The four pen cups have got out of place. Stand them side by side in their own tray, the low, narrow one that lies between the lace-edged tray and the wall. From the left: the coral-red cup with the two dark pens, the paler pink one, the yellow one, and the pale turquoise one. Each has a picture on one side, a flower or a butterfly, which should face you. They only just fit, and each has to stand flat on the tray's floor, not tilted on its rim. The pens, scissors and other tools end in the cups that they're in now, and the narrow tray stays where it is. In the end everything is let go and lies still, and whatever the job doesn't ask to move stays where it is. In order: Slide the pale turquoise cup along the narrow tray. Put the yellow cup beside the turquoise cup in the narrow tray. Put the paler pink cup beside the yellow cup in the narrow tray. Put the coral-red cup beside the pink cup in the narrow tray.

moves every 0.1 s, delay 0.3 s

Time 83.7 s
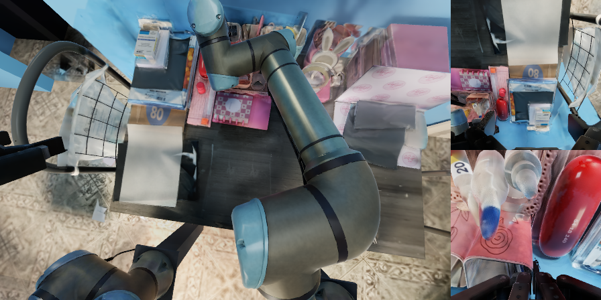C580 R484647379501582557400503496003 L421567265507587549401500514087

R501502500498500500497
hold
R501500503498500500497
R501502502
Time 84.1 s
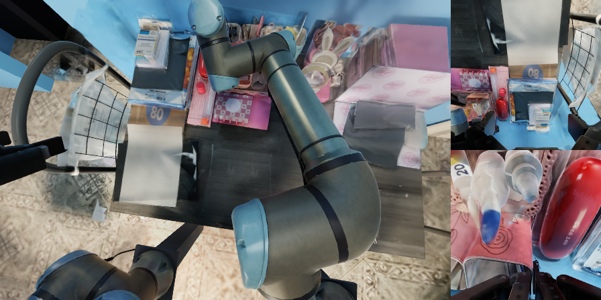C580 R484648378501583556400503496003 L421567265507587549401500514087

R501501503498500500497
R500501502498500501497
R501501503497500501497
R501502502
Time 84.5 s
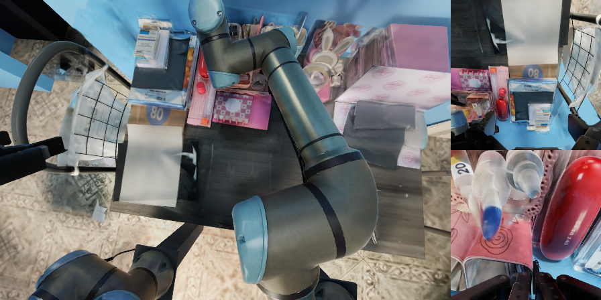C580 R485649379501584555400503496003 L421567265507587549401500514087

hold
hold
hold
hold
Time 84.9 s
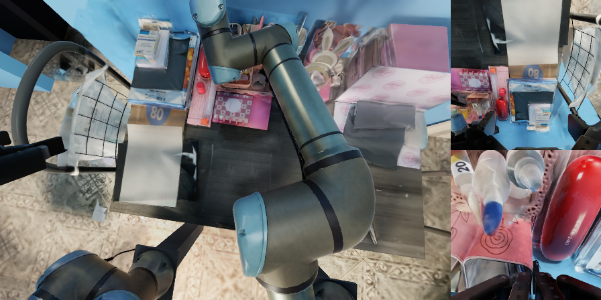C580 R485649380500585552400502496003 L421567265507587549401500514087

R500500500500500500514
R500500500500500500513
R500500500500500500513
hold
hold
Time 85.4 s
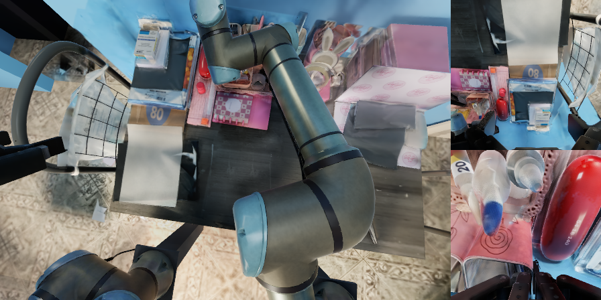C580 R485649380500585552400502496015 L421567265507587549401500514087

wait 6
R500494497
R500489494
R500485491
R499483491
R499483491500500500508
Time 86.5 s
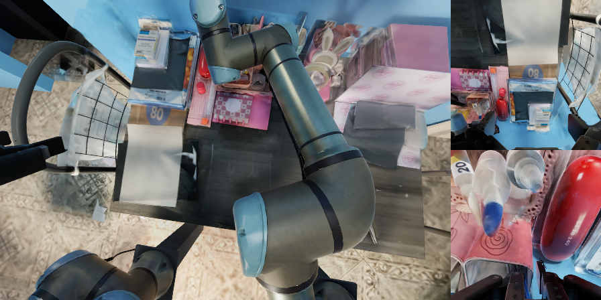C580 R485648379500585552400503496016 L421567265507587549401500514087

R498482491500500500508
R499483491500500500507
R498483490
R499483490501500500540
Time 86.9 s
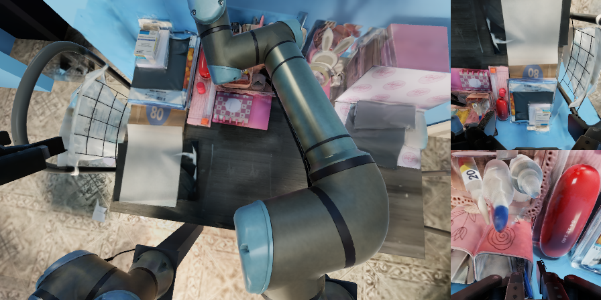C580 R485643376500586552400502496024 L421567265507587549401500514087

R498483490501500500540
R499483491500500500540
R498486493500499500540
R499491496500499500538
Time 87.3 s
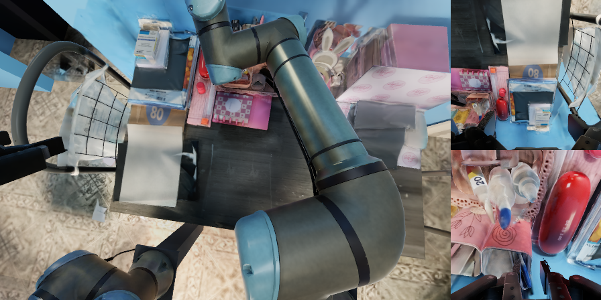C580 R485638373500585552400502496038 L421567265507587549401500514087

R498496498501500500526
R499497499500500500514
R499497499
R499497499
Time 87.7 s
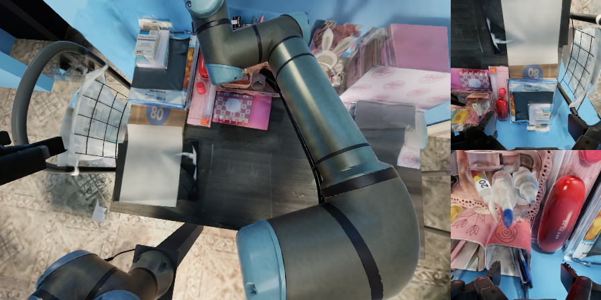C580 R485635371500585552400502496086 L421567265507587549401500514087

R499496500
R499497500
R499498500
hold
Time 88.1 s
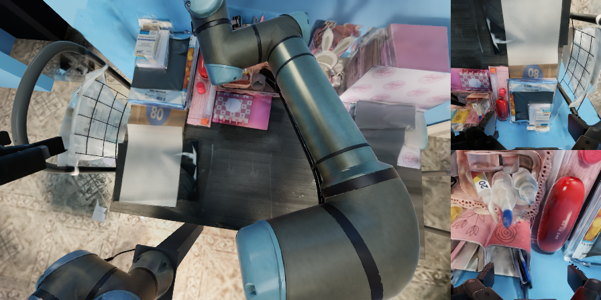C580 R485635371500586552400502496087 L421567265507587549401500514087

hold
R497482489
R493443463
R491410437
R493418438
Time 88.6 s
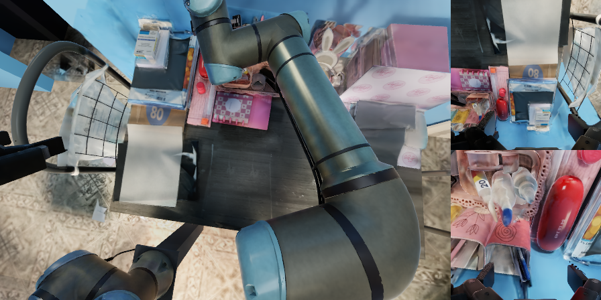C580 R485634370500585552400502496087 L421567265507587549401500514087

R497458465
R499491490
R500503500
R500503500
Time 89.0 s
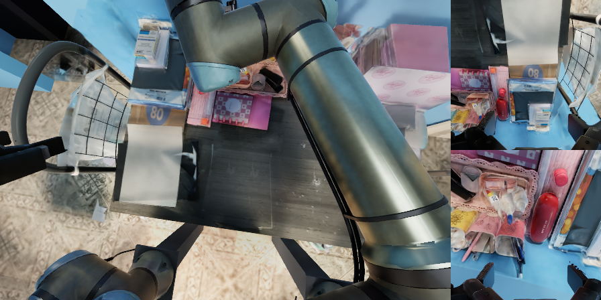C580 R482606351500585552400502496087 L421567265507587549401500514087

R500503500
R500503500
R500503500
R500502500
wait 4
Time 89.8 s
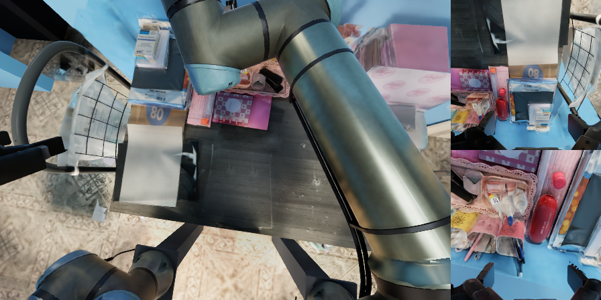C580 R482607351500585552400502496087 L421567265507587549401500514087

hold
hold
hold
hold
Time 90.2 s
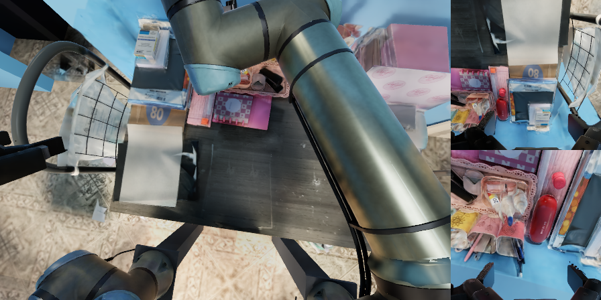C580 R482607351500585552400502496087 L421567265507587549401500514087

hold
hold
hold
hold
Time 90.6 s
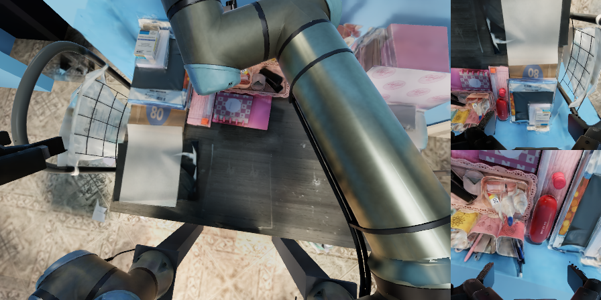C580 R482607351500585552400502496087 L421567265507587549401500514087

hold
hold
hold
hold
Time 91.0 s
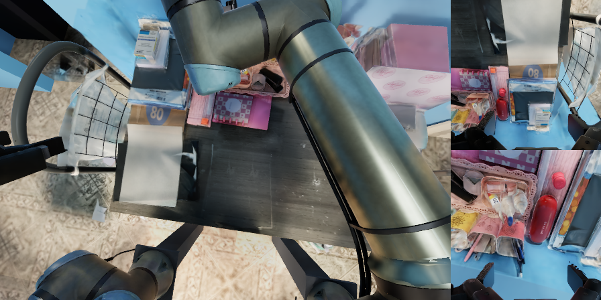C580 R482607351500585552400502496087 L421567265507587549401500514087

done
